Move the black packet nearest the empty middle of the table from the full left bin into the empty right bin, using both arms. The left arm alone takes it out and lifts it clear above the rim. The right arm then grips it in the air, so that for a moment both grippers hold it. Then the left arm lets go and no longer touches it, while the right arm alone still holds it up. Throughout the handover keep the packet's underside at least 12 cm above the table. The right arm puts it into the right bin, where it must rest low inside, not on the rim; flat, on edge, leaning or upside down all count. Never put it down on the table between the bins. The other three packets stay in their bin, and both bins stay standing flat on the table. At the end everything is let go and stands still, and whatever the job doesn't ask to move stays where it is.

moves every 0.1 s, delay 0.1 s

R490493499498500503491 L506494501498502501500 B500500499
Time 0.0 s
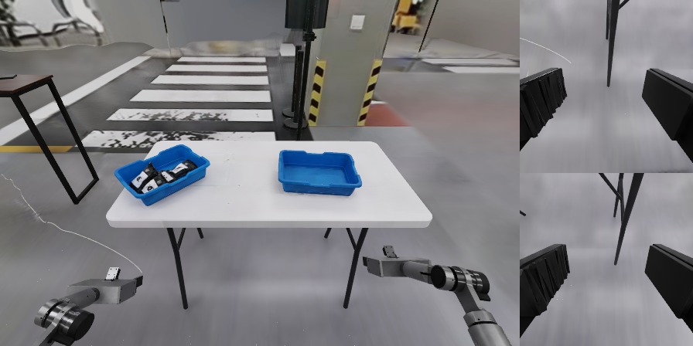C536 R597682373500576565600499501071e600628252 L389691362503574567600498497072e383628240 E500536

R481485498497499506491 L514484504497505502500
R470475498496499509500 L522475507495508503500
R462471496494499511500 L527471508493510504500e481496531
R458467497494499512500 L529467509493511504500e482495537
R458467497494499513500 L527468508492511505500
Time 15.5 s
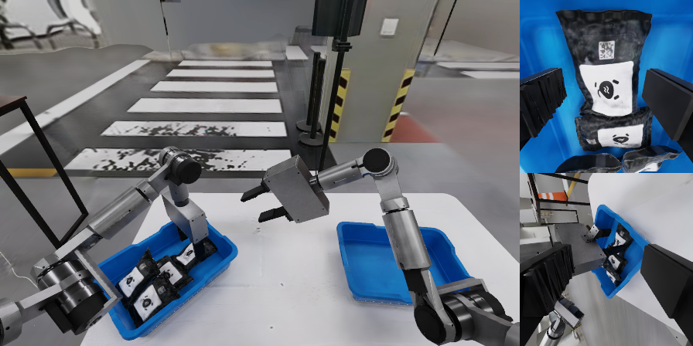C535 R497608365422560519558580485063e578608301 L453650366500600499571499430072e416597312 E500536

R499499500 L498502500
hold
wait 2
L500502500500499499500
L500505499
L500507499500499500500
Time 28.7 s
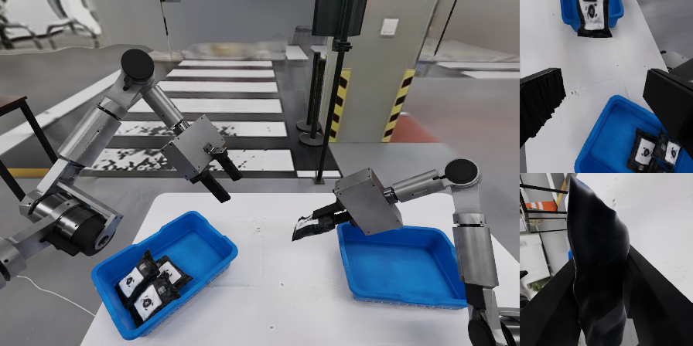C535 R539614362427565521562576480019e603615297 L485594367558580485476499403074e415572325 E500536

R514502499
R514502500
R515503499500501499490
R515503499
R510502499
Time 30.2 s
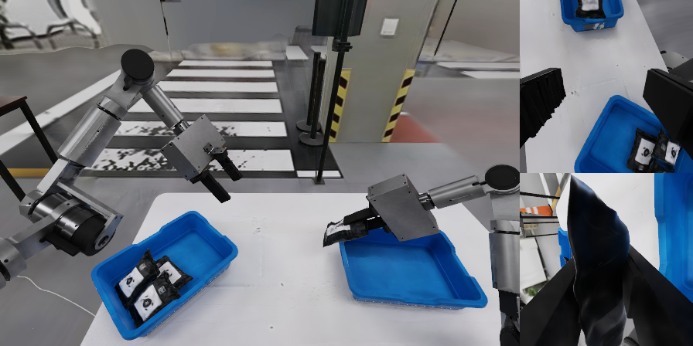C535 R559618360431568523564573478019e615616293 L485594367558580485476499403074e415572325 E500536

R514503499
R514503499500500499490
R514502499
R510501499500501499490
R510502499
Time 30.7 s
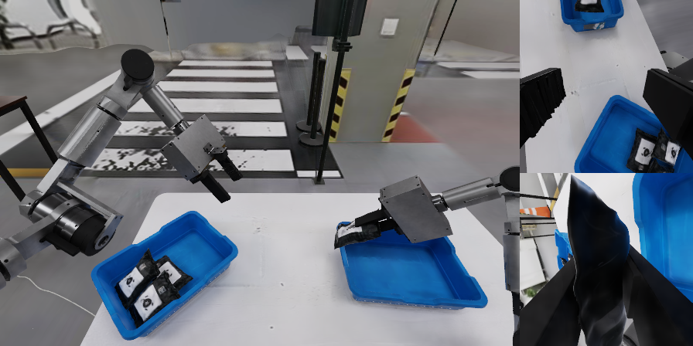C535 R566619360431569523565572477019e619616292 L485594367558580485476499403074e415572325 E500536

R513503499
R515503499499500499490
R515502499
R514502499500501499490
R514503499
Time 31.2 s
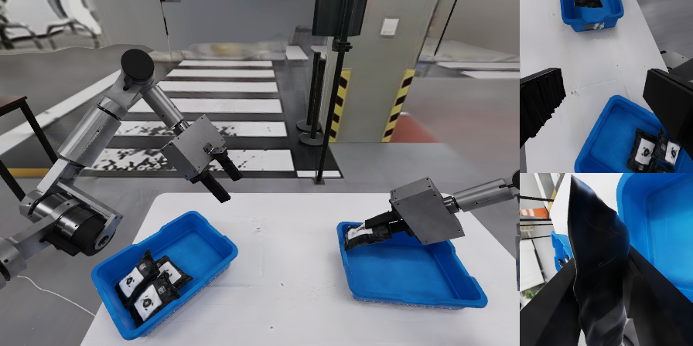C535 R573620360433570523566571476019e623616291 L485594367558580485476499403074e415572325 E500536

R510502499
R510502499
R513502499500501499490
R515503499
R514503498
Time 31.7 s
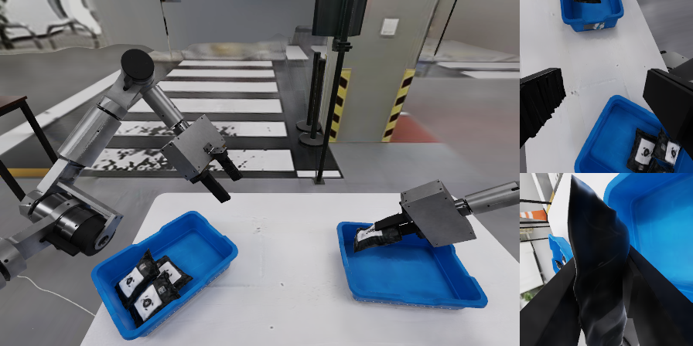C535 R579621359434571524566571475019e626616289 L485594367558580485476499403074e415572325 E500536

R514503498
R514503499499501499490
R509502499
R508504499
R511507499
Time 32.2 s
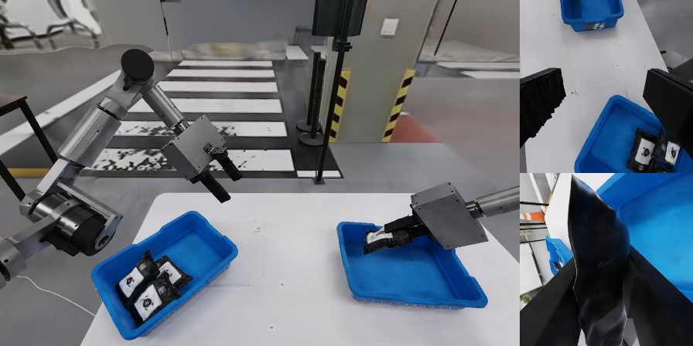C535 R585623359435572524567570474019e630615288 L485594367558580485476499403074e415572325 E500536

R513508499
R512508499500500499490
R512508499
R509510499
R506513499499501499490
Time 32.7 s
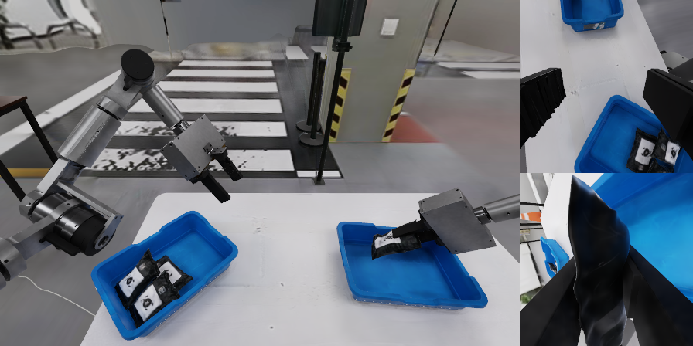C535 R591627358435572524568569474019e633615285 L485594367558580485476499403074e415572325 E500536

R505514499
R505513499
R505514499
R503509499
R502509499
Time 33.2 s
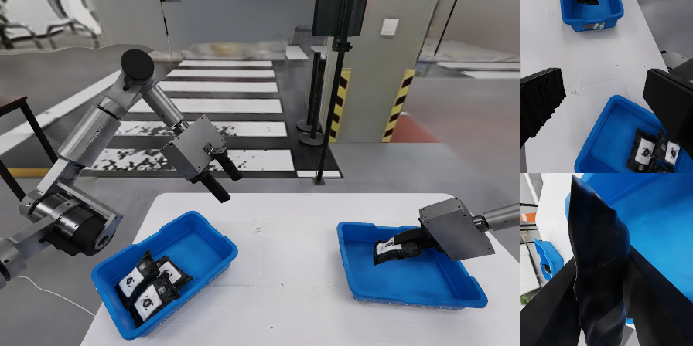C535 R594633358436573524568568474019e634617281 L485594367558580485476499403074e415572325 E500536

R501511500
R500512499
R500511499
R500510500
R500509500
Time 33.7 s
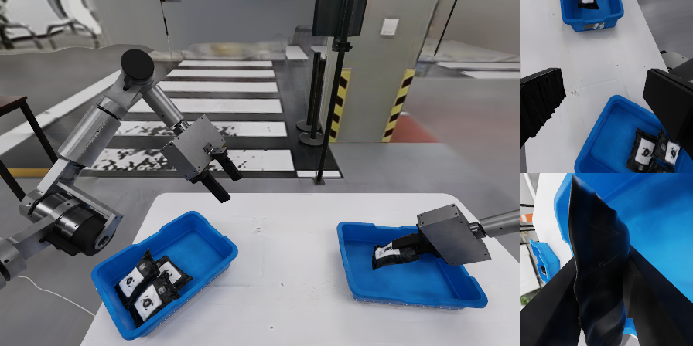C535 R594638358436573525568569474019e633618279 L485594367558580485476499403074e415572325 E500536

R500508500
R500507500
R500506499
R500506499
R500505500
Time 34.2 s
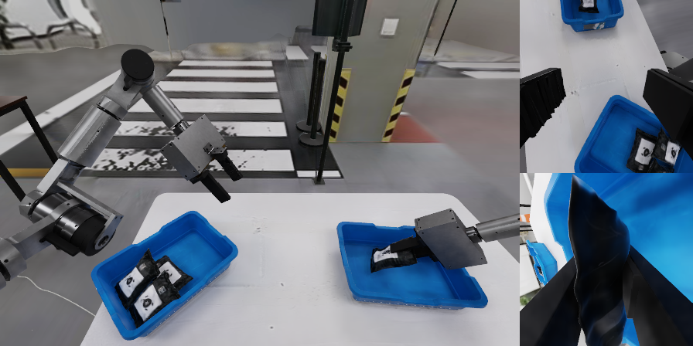C535 R594642358436573525568569474019e633619277 L485594367558580485476499403074e415572325 E500536

R500505500
R500505500
R500504499
R500503499
R501503500
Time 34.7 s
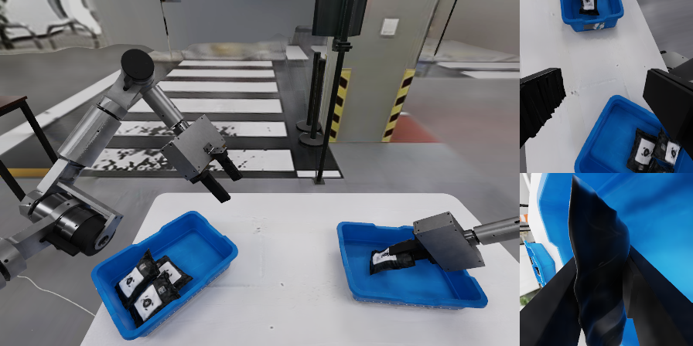C535 R594644358436573525568569473019e632619276 L485594367558580485476499403074e415572325 E500536

R500503500
R500504500
R500504500
R500503500
R500503500
